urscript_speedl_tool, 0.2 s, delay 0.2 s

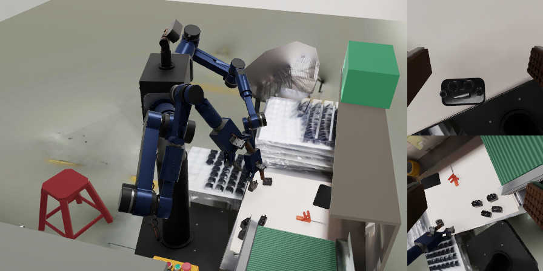R 151 840 1067, 55 83 5, -56 42 -71, 75. L 270 1283 1451, 23 95 -20, -67 1 -74, 75. Base. Camera 1352, 0 56 83, 100 0 0

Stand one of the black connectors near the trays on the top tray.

speedl(in_tool([0.000, 0.000, 0.000, 0.00, 0.00, 0.00]), a=5) # right
rq_move(2) # right
speedl(in_tool([-0.037, -0.015, -0.011, 0.00, -0.15, -0.04]), a=5) # left
rq_move(0) # left
set_base([0.000, 0.000, 0.00])
